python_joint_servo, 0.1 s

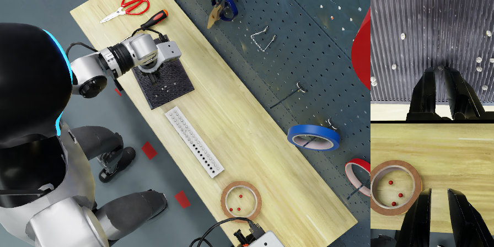R joints -6 -36 -20 9 16 36 33, 264 -324 102, 70 7 -71, 10 -99 -1, 17. L joints -50 11 9 38 23 76 -26, 279 187 18, 11 1 -99, -7 -100 -2, 11. Camera 144 -193 873, 15 23 -96, 85 -53 0
right.servo_j([-0.106, -0.621, -0.348, 0.156, 0.287, 0.631, 0.573])
right.gripper.move(0.017)
left.servo_j([-0.873, 0.187, 0.158, 0.664, 0.400, 1.322, -0.455])
left.gripper.move(0.011)

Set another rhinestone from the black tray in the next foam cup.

left.servo_j([-0.872, 0.180, 0.163, 0.665, 0.397, 1.318, -0.456])
left.gripper.move(0.010)
